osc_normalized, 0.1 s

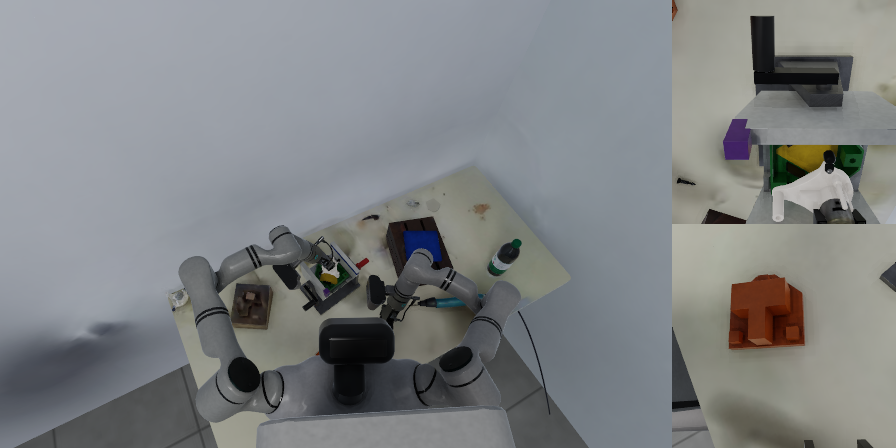R 235 -135 93, -20 21 -96, 98 -3 -21, 40. L 427 28 185, 29 -36 -89, 81 59 3, 24. Camera -146 48 1287, 54 -4 -84, -4 -100 2

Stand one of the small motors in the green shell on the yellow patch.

[0.000, 0.000, 0.000, 0.000, 0.000, 0.000, -0.24, -0.003, 0.001, -0.023, 0.000, 0.000, 0.000, 1.00]
